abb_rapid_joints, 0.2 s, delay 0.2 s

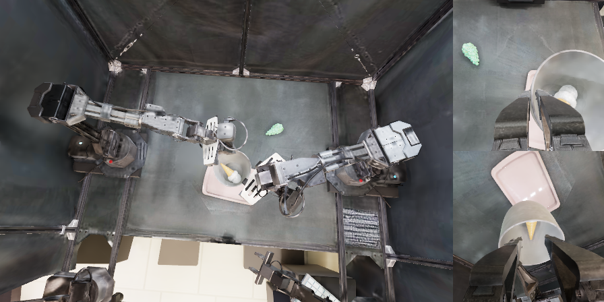R joints 21 10 -22 -10 94 -123, -118 -49 295, 11 16 -98, -80 60 1, 24. L joints -2 -9 24 2 28 -6, -16 14 241, -3 -72 -69, -100 -2 7, 5. Camera -266 21 1058, 29 2 -96, 8 -100 1
T_ROB_R: MoveAbsJ [21.4,10.4,-22.4,-10.3,94.4,-123.4], vmax, fine, tool0;
T_ROB_R: g_MoveTo 24.4;
T_ROB_L: MoveAbsJ [-1.7,-8.6,23.7,1.6,28.2,-6.4], vmax, fine, tool0;
T_ROB_L: g_MoveTo 5.3;

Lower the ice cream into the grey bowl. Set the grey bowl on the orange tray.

T_ROB_R: MoveAbsJ [21.9,10.4,-22.3,-10.3,94.4,-123.4], vmax, fine, tool0;
T_ROB_R: g_MoveTo 25.2;
T_ROB_L: MoveAbsJ [-1.7,-8.5,24.0,1.5,27.8,-6.2], vmax, fine, tool0;
T_ROB_L: g_MoveTo 0.0;
